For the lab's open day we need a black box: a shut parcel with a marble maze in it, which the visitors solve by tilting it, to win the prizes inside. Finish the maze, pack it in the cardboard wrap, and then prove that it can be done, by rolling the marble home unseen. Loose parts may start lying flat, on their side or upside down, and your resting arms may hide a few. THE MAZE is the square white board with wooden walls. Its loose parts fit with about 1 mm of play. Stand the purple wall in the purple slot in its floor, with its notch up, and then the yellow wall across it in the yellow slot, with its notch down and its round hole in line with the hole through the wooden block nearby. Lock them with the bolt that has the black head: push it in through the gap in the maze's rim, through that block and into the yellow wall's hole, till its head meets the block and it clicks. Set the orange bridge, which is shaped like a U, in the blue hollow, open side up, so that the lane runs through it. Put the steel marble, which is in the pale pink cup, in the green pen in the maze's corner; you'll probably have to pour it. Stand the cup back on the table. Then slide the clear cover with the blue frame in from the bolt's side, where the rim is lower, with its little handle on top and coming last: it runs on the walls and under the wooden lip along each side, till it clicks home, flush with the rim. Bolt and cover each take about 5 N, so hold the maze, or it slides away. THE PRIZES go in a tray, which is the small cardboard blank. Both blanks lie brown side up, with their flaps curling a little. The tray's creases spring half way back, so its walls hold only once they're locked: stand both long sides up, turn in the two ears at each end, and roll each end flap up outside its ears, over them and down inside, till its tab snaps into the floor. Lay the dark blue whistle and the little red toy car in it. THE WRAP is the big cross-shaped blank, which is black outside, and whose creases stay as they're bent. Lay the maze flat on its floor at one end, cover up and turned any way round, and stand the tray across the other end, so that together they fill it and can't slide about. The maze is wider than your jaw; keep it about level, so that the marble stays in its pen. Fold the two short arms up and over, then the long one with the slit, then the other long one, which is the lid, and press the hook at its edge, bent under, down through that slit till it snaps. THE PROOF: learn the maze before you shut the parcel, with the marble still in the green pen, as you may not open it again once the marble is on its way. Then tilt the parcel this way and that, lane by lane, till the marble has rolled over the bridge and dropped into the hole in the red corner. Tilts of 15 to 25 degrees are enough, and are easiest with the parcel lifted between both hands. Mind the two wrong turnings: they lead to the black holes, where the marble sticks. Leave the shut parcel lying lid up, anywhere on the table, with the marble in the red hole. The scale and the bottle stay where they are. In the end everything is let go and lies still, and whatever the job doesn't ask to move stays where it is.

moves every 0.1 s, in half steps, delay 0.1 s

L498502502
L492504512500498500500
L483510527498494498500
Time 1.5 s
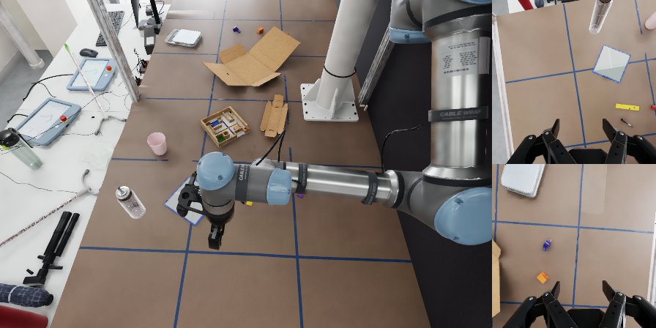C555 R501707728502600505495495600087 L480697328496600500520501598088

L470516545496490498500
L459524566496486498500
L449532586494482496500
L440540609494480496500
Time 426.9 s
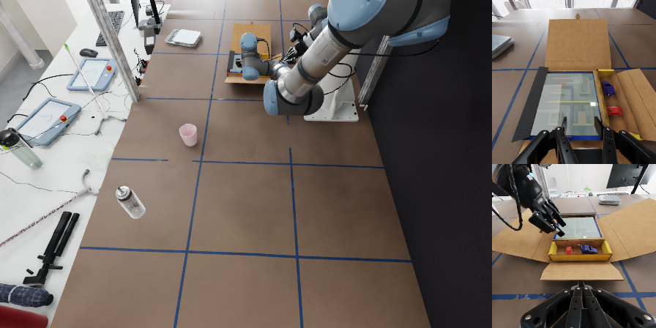C555 R548749595433574503505500600000 L502748584502584554600501495060

R466478501 L506506500
R472482501 L506506498
R468480501 L506506498
R466478501 L506506498
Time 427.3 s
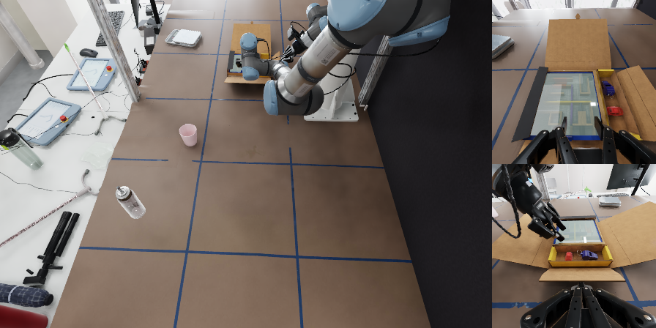C555 R544747595433574503505500600000 L502748584502584554600501495060

R472482499 L506506498
R468480499 L506506498
R466480499 L506506498
R472482499 L506506498
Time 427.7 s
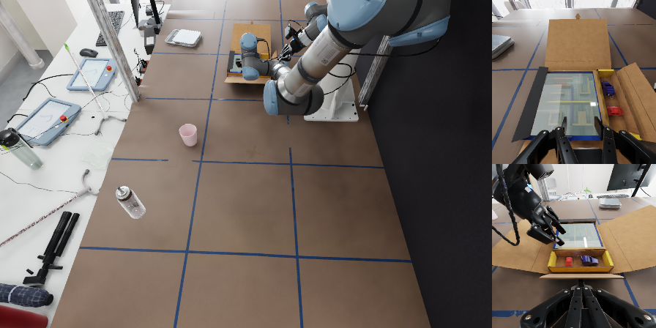C555 R541745596433574504505500600000 L502748584502584554600501495060

R468482501 L506506500
R464482501500502498500 L506506500
R470486501 L506506498
R466488499500502492500 L506506498
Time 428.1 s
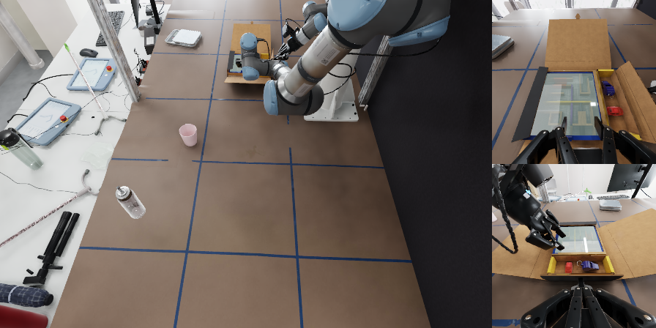C555 R537743596433574504505500600000 L502748584502584554600501495060

R462488498498500488500 L506506498
R468490497498500488500 L506506498
R464490497497500486500 L506506498
R464490497498500488500 L506506500
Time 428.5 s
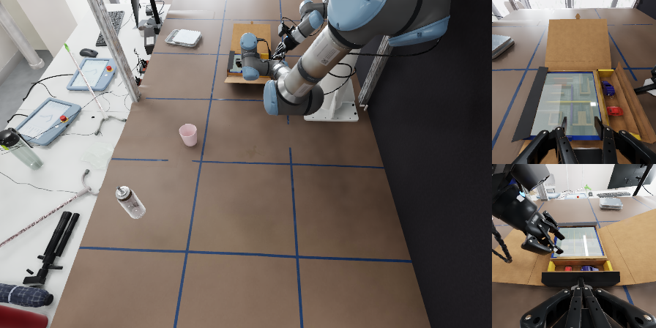C555 R533742596437577504506499600000 L502748584502584554600501495060

R468492499498500490500 L506506500
R468494499498500488500 L506506498
R468498499500500488500 L508506498
R472502499500500490500 L508506498
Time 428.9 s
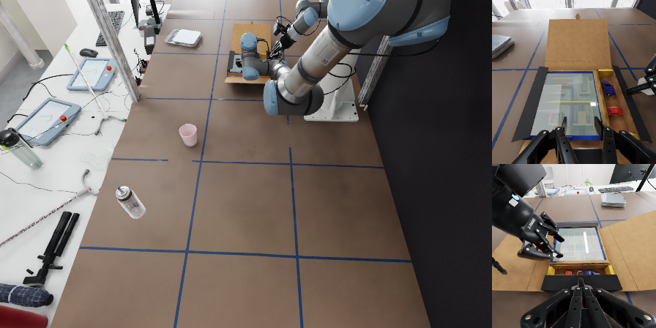C555 R529741596441580503506500600000 L502748584502584554600501495060

R478506499500500490500 L508506500
R482508499500500492500 L506506500
R486508499500500494500 L506506500
R490506500 L508506498
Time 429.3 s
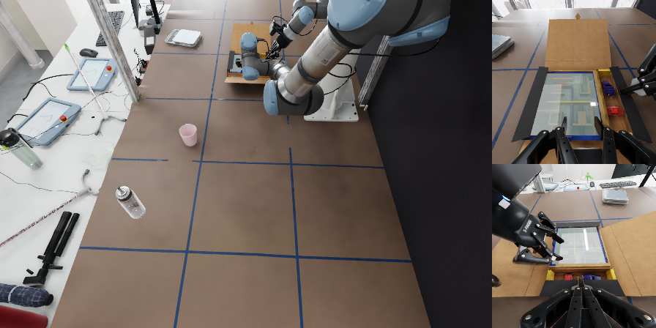C555 R527742596444583503506500600000 L502748584502584554600501495060

R492502500 L508506498
R496496500 L508506498
R496484500 L508506500
R498470498 L506506500
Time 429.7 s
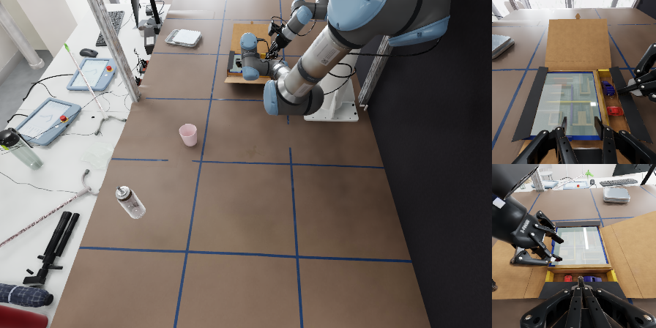C555 R526742596445584503506500600000 L502748584502584554600501495060

R498470498 L506506500
R498464500 L506506498
R498462500 L508506498
R498468500 L508506498
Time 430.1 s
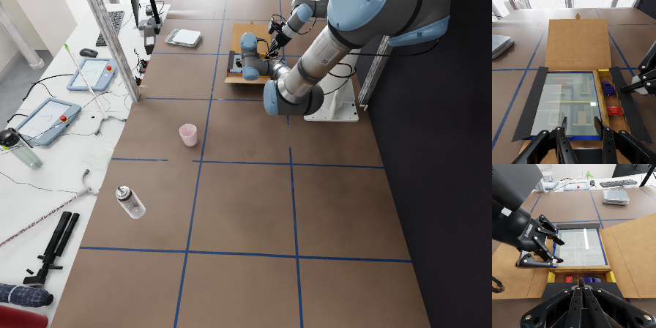C555 R526739596445584503506500600000 L502748584502584554600501495060

R500476500 L506506498
R500484500 L506506500
R500490500 L508506500
R500494500 L508506498
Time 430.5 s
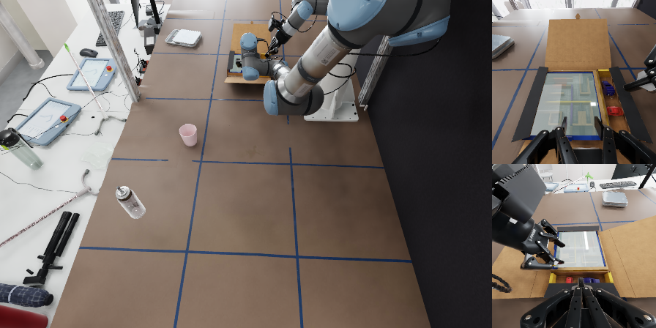C555 R526736596445584503506500600000 L502748584502584554600501495060

L506506498
L508506498
L506506500
L508506500
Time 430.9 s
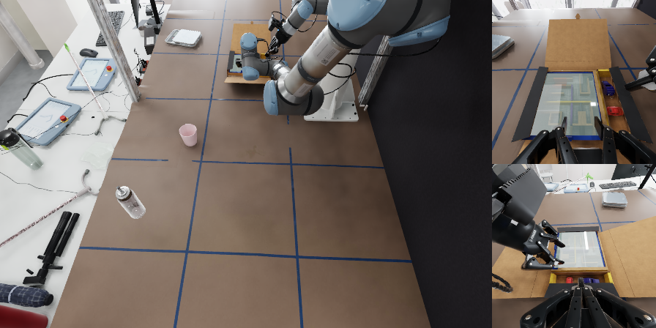C555 R526735596445584503506500600000 L502748584502584554600501495060

L508506500
L508506500
L506506498
L506506498
L506506498
R498502504500500498500 L508506500
R494504510504496496500 L506506500
R487508523508492494500 L506506500
R478510539512486492500 L508506498
R468514555515480487500 L508506498
R461516570519474483500 L506506498
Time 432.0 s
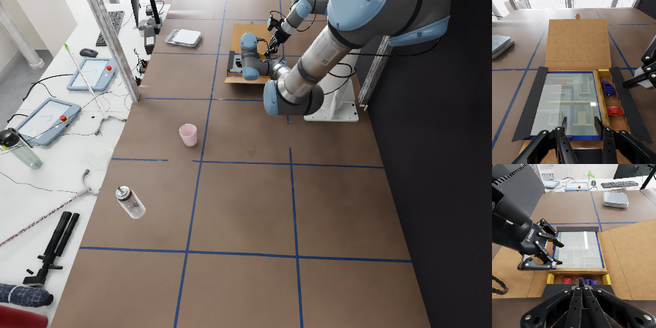C555 R524736598447585504503497600000 L502748584502584554600501495060

R455516584523470479500 L506506498
R452516596523464477500 L506506498
R450512608525458475500 L508506500
R451508616523452473500 L508506500
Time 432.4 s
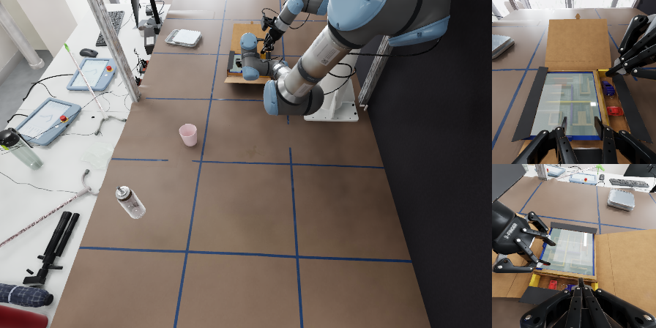C555 R519738608453588505490489599000 L502748584502584554600501495060

R453504622521448471500 L506506498
R457498626519444471500 L506506498
R461492628515440471500 L506506498
R467484627511436474500 L508506498
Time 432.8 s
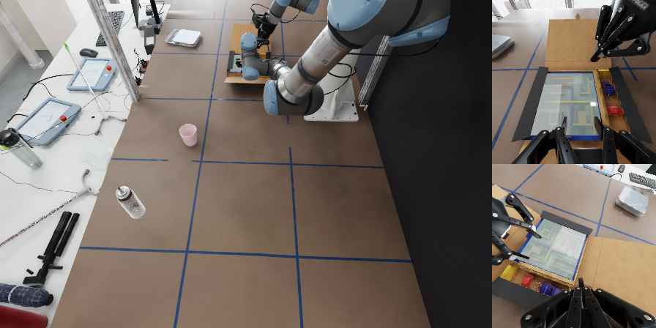C555 R514739622463593505468482593000 L502748584502584554600501495060

R473478625507434476500 L508506500
R481470621505434478500 L506506500
R487466617501434480500 L506506500
R494462608499434482500 L506506498
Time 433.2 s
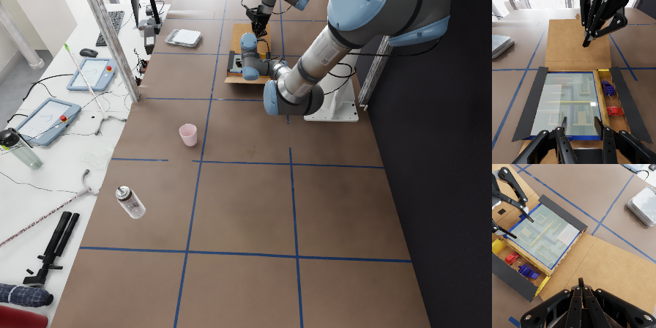C555 R510736637473596500443484580000 L502748584502584554600501495060

R500460600495436486500 L508506498
R504458592494440488500 L508506498
R507458582492446492500 L508506500
R509462572492452494500 L506506500
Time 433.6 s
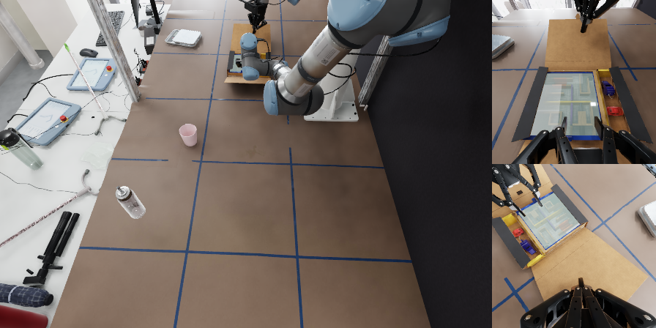C555 R510732649480598493423489562000 L502748584502584554600501495060

R510466560492458496500 L506506498
R510472548492466498500 L506506498
R509480534494476500500 L506506498
R505486522496484500500 L506506498
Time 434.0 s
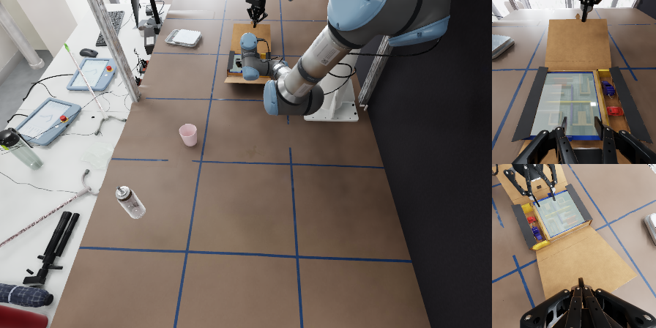C555 R511728656484598486412492548000 L502748584502584554600501495060

R503492514498490500500 L506506498
R502496508 L506506500
R500498504 L508506500
L508506500
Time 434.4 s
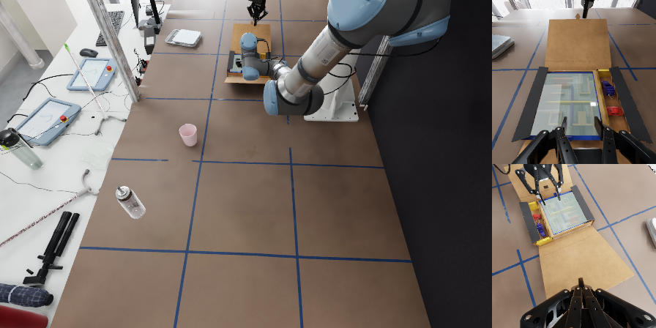C555 R512726658485597484410493543000 L502748584502584554600501495060

L506506498
L506506498
L506506498
L506506498
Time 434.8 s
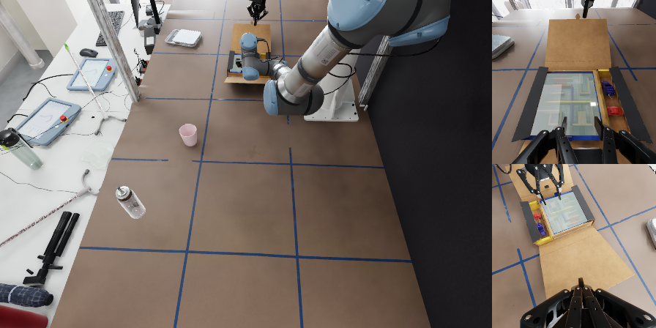C555 R512726658485598484410493543000 L502748584502584554600501495060

L506506498
L508506500
L508506500
L506506498
L506506498
R498500504 L506506498
R497500514504494498500 L508506500
R493500528508486498500 L506506498
R488500547510478496500 L506506498
R485498563512468494500 L506506498
R483494573514462489500 L506506498
R481490581512458488500 L506506500
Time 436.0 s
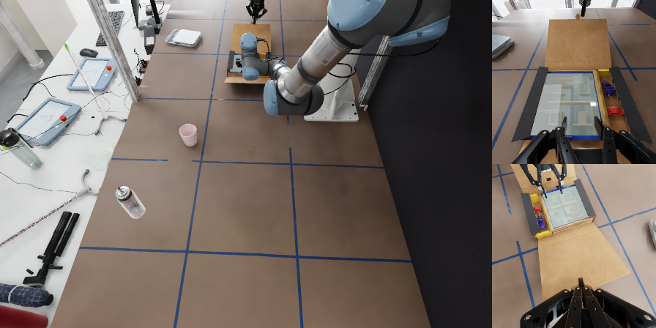C555 R510726663487598487407493535000 L502748584502584554600501495060

R483488581510458488500 L506506500
R485484579508460488500 L506506498
R487482571504462490500 L508506498
R488484559502468490500 L508506498
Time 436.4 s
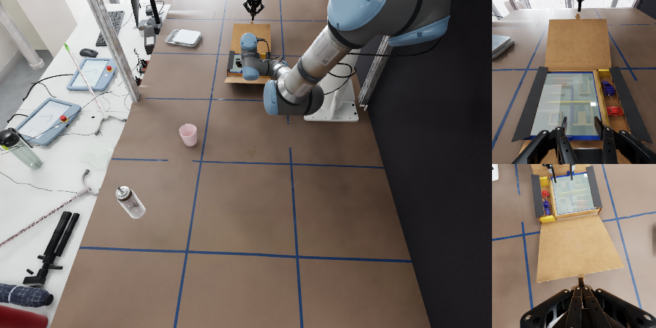C555 R508725673495599490402496518000 L502748584502584554600501495060

R492486542500476492500 L506506498
R495490528500484496500 L506506498
R497494516500490498500 L506506500
R498496508 L508506500
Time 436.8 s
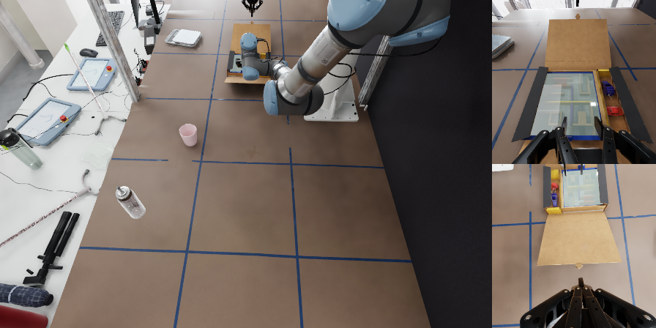C555 R507723679499599490400500507000 L502748584502584554600501495060

R498498504 L506506498
L506506498
L506506498
L506506498
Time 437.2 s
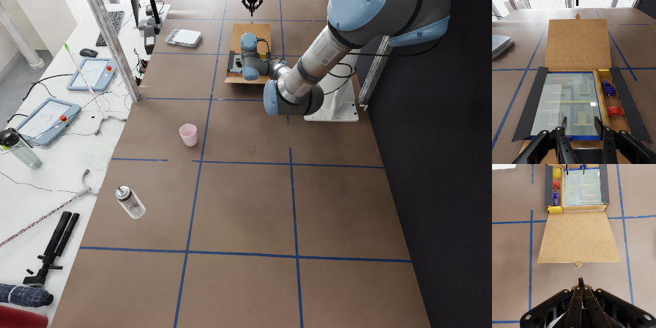C555 R507723679499599490400500505000 L502748584502584554600501495060

L506506498
L506506498
L506506500
L508506500
L506506498
L506506498
L506506498
R502510498 L506506498
R504520496 L506506500
R504528494 L506506498
R504534492 L506506498
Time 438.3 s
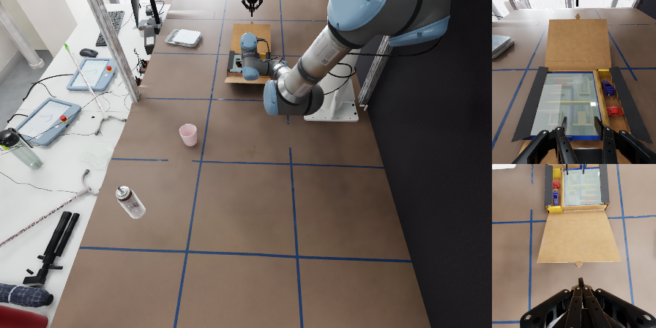C555 R507723679499599490400500505000 L502748584502584554600501495060

R504538492 L506506498
R504538490 L508506498
R503530486 L506506498
R501522480 L506506498
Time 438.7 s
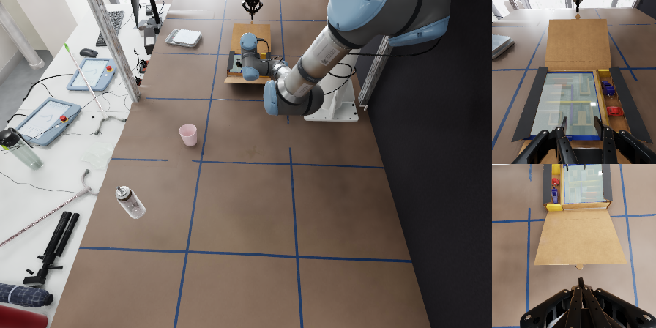C555 R508728678499599490400500506000 L502748584502584554600501495060

R501514476 L506506498
R499508474 L506506500
R499504472 L506506500
R499500470 L506506498
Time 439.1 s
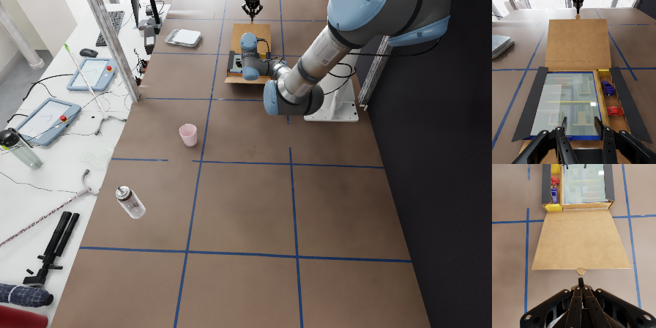C555 R508730676499599490400500506000 L502748584502584554600501495060

R499498468 L506506498
R499496468 L506506498
R499496468 L506506498
R499496468 L506506498
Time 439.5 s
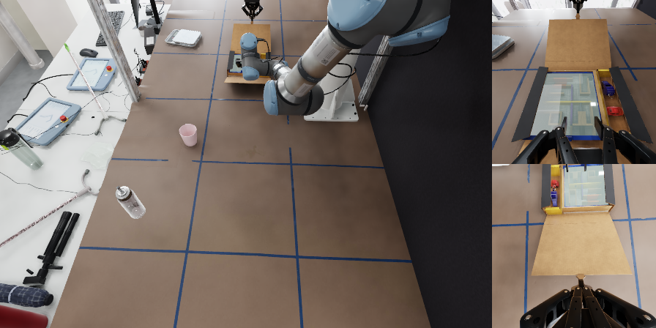C555 R507730673499599490400500506000 L502748584502584554600501495060

R499494486 L506506498
R500492502 L506506500
R503490520 L506506498
R503490532 L506506498
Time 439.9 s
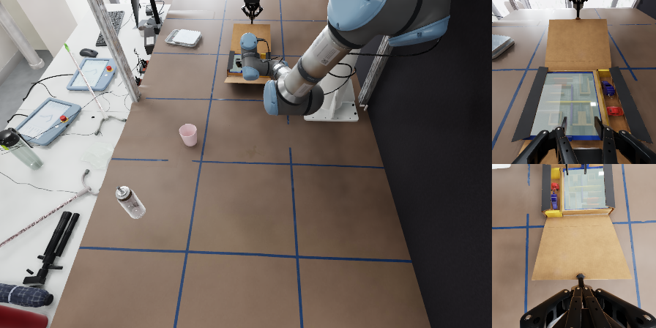C555 R507730671499599490400500506000 L502748584502584554600501495060

R502490540494500500500 L506506498
R500490542490502500500 L506506498
R493496536474502501500 L506506498
R489498528458500502500 L506506500
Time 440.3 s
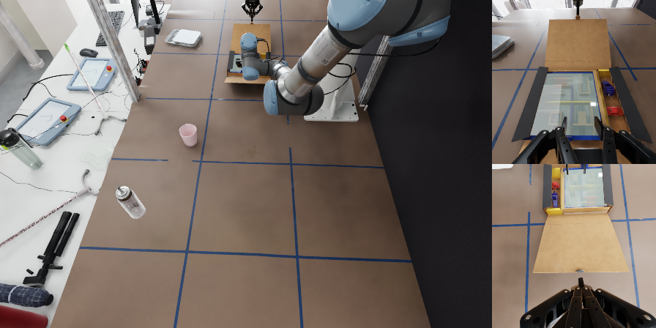C555 R507728675499599488400500506000 L502748584502584554600501495060

R483500519446500502500 L506506498
R481502513438500503500 L506506498
R478500509436500505500 L506506498
R480500507434498505500 L506506498
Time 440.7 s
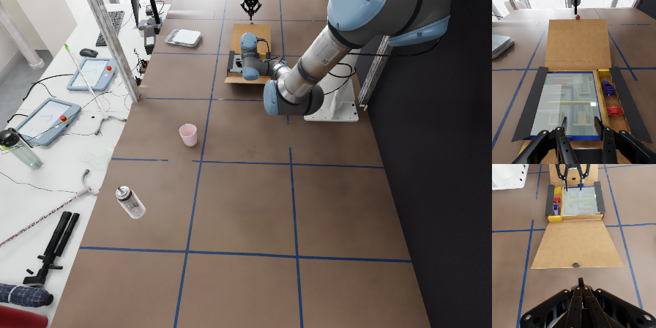C555 R505729677498595468400500506000 L502748584502584554600501495060

R482502507438498505500 L506506498
R484506505442498502500 L506506500
R488506504450498502500 L506506498
R494510502464498501500 L506506498
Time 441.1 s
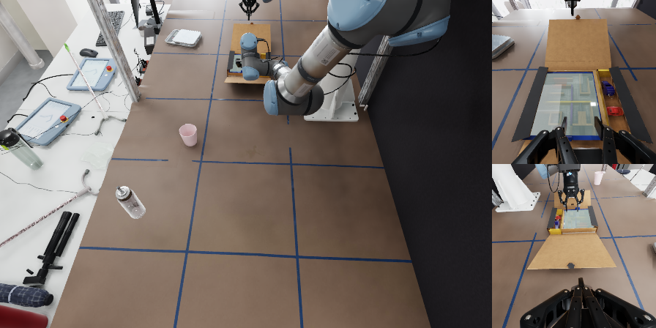C555 R502729678496583445400500507000 L502748584502584554600501495060

R498512502476498501500 L506506498
R500514500486498501500 L506506498
R500514498492500500500 L506506498
R500514496 L506506498
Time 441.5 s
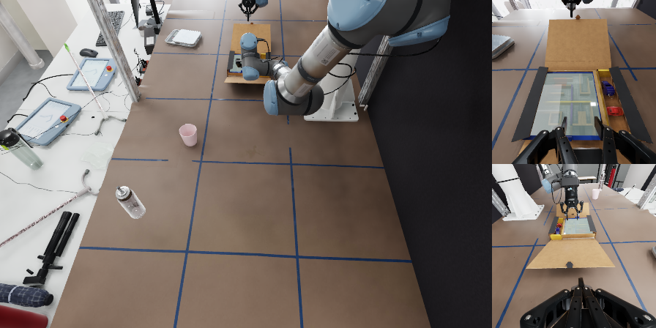C555 R501731678496576435400500506000 L502748584502584554600501495060

R502514496 L506506498
R500512496 L506506500
R500510496 L506506500
R500510496 L506506498
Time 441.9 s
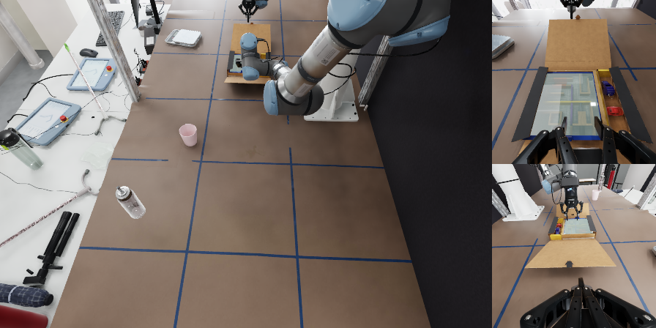C555 R501732678496575434400500506000 L502748584502584554600501495060

R500510496 L506506498
R502510496 L506506498
R502508496 L506506498
R502508496 L506506498
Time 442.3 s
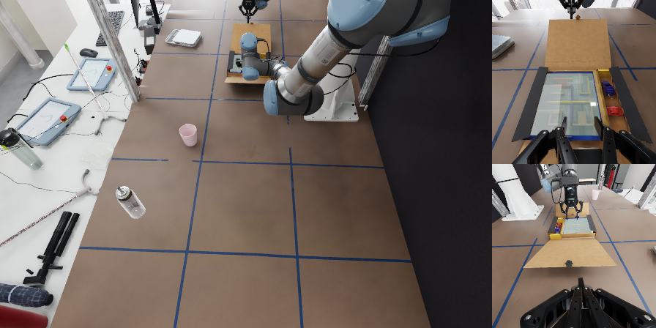C555 R501733678496575434400500506000 L502748584502584554600501495060

R500508496 L506506500
R500508496 L506506498
R500510496 L506506498
R500510496 L506506498
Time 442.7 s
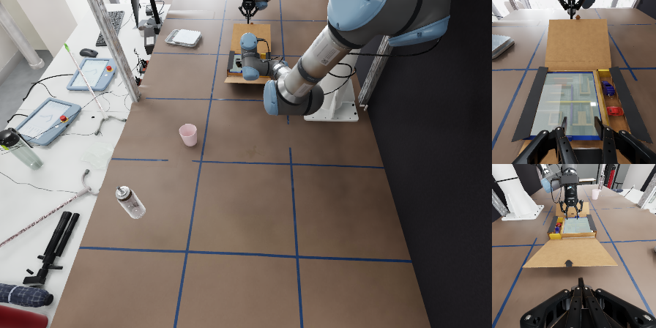C555 R501734677496575434400500506000 L502748584502584554600501495060

R502510496 L506506498
R502508496 L506506498
R502506498 L506506498
R500504498 L506506498
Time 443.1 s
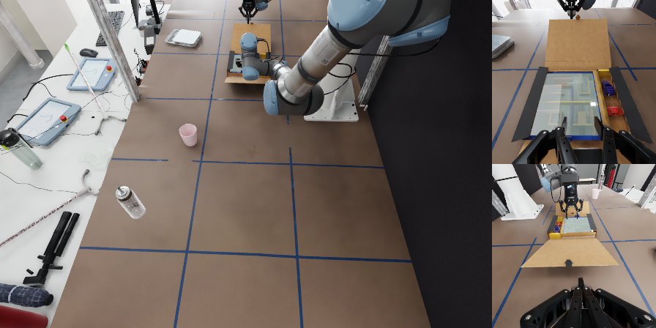C555 R501735677496575434400500506000 L502748584502584554600501495060

L506506498
L506506498
L506506498
L506506500
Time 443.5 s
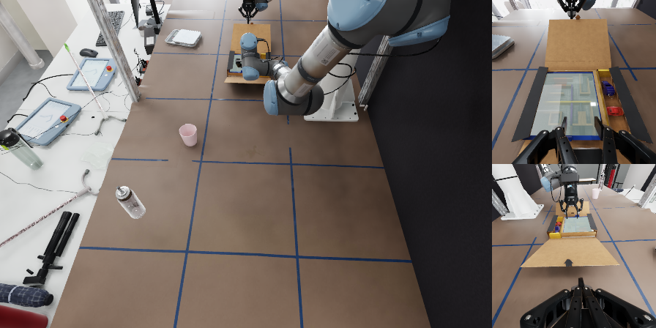C555 R501735677496575434400500506000 L502748584502584554600501495060

L506506500
L506506498
L506506498
L506506498
L506506498
L506506498
L506506498
R500498488 L506506498
R499498476 L506506498
R499498472 L506506498
R501498464 L506506498
R500498460 L506506498
R500498462 L506506498
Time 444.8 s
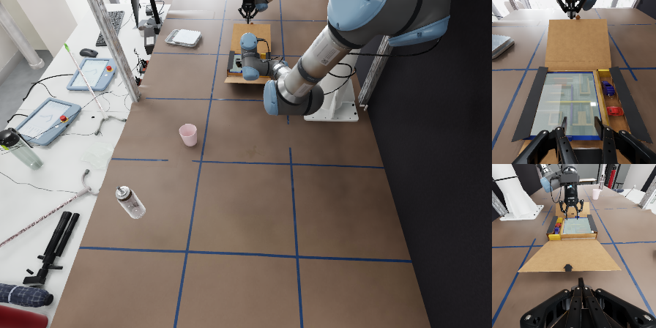C555 R501735674496575434400500506000 L502748584502584554600501495060

R499490464 L506506498
R499484464 L506506498
R499482470 L506506498
R499476472 L506506498
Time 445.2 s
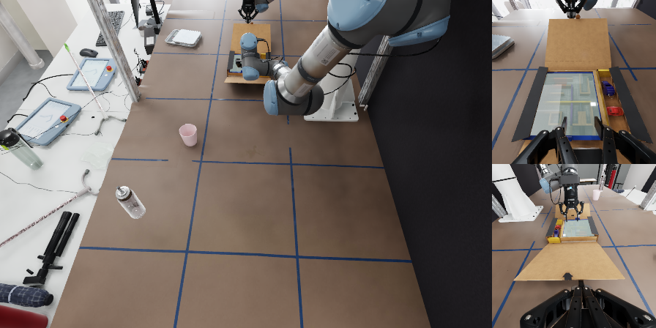C555 R501734669496575434400500506000 L502748584502584554600501495060

R499470472 L506506498
R501472476 L506506498
R501468476 L506506498
R501466476 L506506498
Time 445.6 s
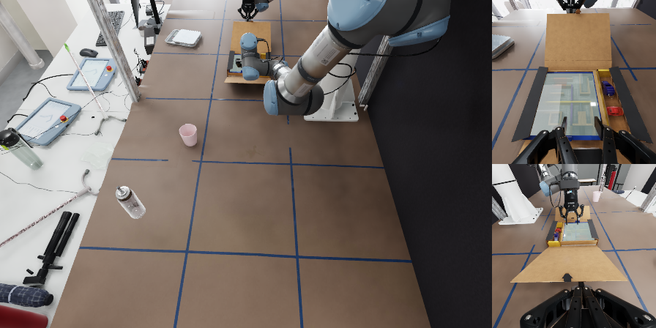C555 R501731666496575434400500506000 L502748584502584554600501495060

R499468480 L506506498
R499466478 L506506498
R499466474 L506506498
R499470476 L506506498
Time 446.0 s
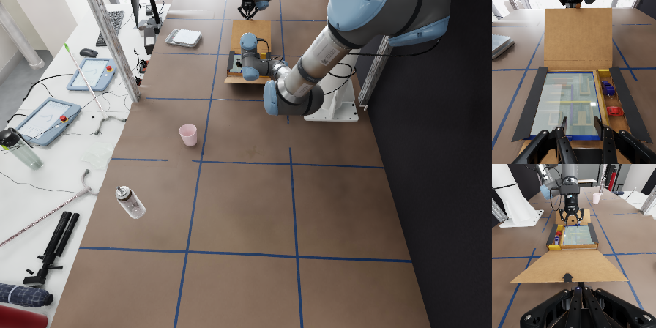C555 R501727663496575434400500506000 L502748584502584554600501495060

R499470474 L506506498
R499470470 L506506498
R499474474 L506506498
R497472470 L506506498
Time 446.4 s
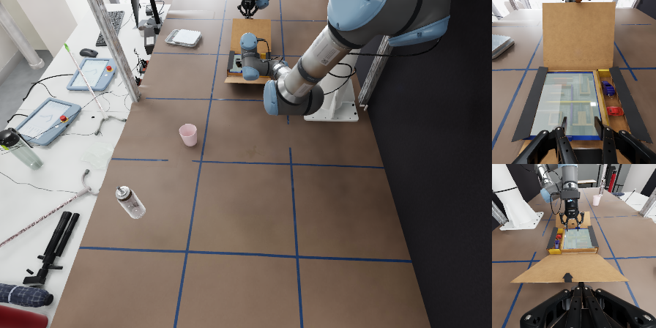C555 R500724660496575434400500506000 L502748584502584554600501495060

R497472468 L506506498
R499476470 L506506498
R499476466 L506506498
R499478464 L506506498
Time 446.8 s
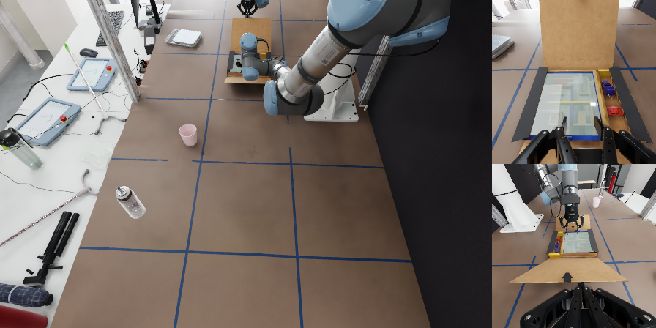C555 R500720656496575434400500506000 L502748584502584554600501495060

R499482468 L506506498
R499486464 L506506498
R498490460 L506506498
R499494464 L506506500
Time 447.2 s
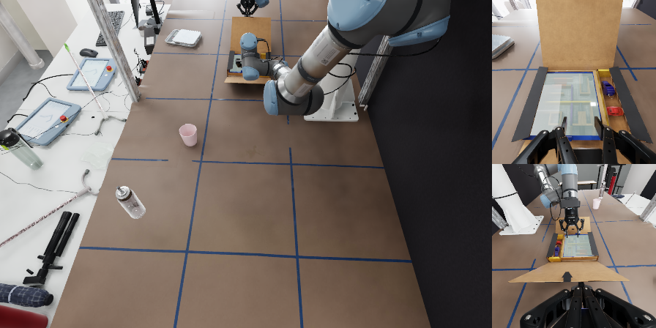C555 R500718652496575434400500506000 L502748584502584554600501495060

R500496460 L506506498
R500496458 L506506498
R498498462 L506506498
R498500458 L506506498
